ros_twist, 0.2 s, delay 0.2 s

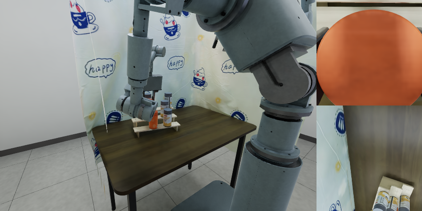R 378 -385 530, 30 4 -95, -95 4 -30, 88. L 430 178 186, 15 -4 -99, -23 -97 0, 51. Camera -303 570 430, 81 -51 -30, -54 -84 0

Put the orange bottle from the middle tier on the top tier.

right_twist: {linear: {x: 0.000, y: 0.000, z: 0.000}, angular: {x: 0.00, y: 0.00, z: 0.00}}
right_gripper: {position: 0.087}
left_twist: {linear: {x: 0.004, y: 0.043, z: 0.036}, angular: {x: 0.00, y: 0.00, z: 0.00}}
left_gripper: {position: 0.042}
